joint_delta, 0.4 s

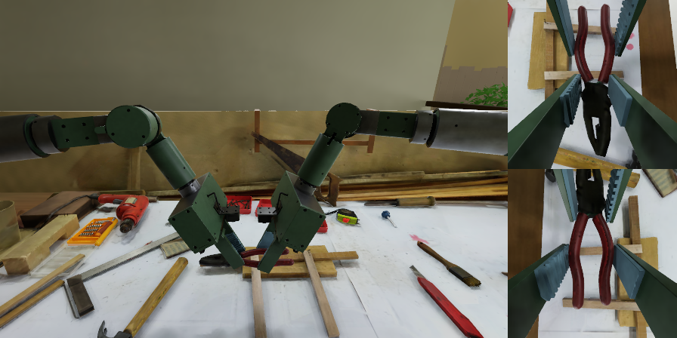R joints 27 78 -9 -80 128 69 -26, 510 -22 123, 0 43 -90, 100 2 0, 50. L joints -30 73 3 -95 -126 65 13, 510 33 125, 0 -50 -87, -100 0 1, 32. Torso joints 398. Base. Camera 125 0 429, 95 0 -32, 0 -100 0

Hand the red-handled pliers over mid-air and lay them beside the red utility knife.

R500500498499498501500457 L500500500500500499500521 B500500500
